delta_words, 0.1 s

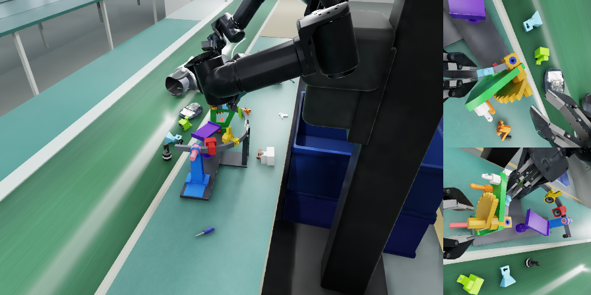R -24 601 1311, 3 71 -71, -96 21 18, 39. L 40 614 1179, -27 90 33, 65 -8 76, 12. Camera 788, 0 57 82, 100 0 0

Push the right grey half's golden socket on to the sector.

R right 0 open 1 L right 1 down 4 tipleft 3 close 12
